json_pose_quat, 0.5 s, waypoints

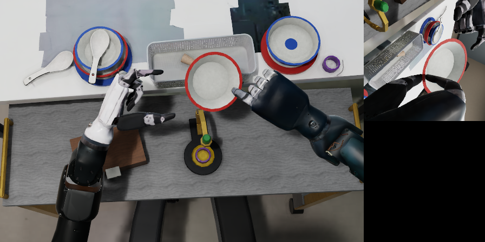R 466 -91 202, 56 64 -52, 4 60 80, 3, tips -3 101 165, -3 132 174, -13 98 123, -34 102 116, -48 104 110. L 451 53 212, -5 -100 -3, 77 -6 64, 73, tips 0 103 136, 1 201 133, 10 127 91, 27 127 89, 49 130 87. Camera 172 20 1004, 28 -1 -96, -4 -100 0
{"right": {"position": [0.466, -0.091, 0.202], "rotation": [0.257, 0.147, 0.858, 0.420], "gripper": 0.003, "thumb": [-0.003, 0.101, 0.165], "index": [-0.003, 0.132, 0.174], "middle": [-0.013, 0.098, 0.123], "ring": [-0.034, 0.102, 0.116], "little": [-0.048, 0.104, 0.110]}, "left": {"position": [0.451, 0.053, 0.212], "rotation": [0.621, 0.659, 0.289, -0.313], "gripper": 0.073, "thumb": [0.000, 0.103, 0.136], "index": [0.001, 0.201, 0.133], "middle": [0.010, 0.127, 0.091], "ring": [0.027, 0.127, 0.089], "little": [0.049, 0.130, 0.087]}}

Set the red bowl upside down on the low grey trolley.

{"right": {"position": [0.436, -0.066, 0.195], "rotation": [0.060, 0.250, 0.741, 0.620], "gripper": 0.000, "index": [-0.003, 0.133, 0.174]}, "left": {"position": [0.452, 0.052, 0.213], "rotation": [0.622, 0.659, 0.287, -0.312], "gripper": 0.071}}
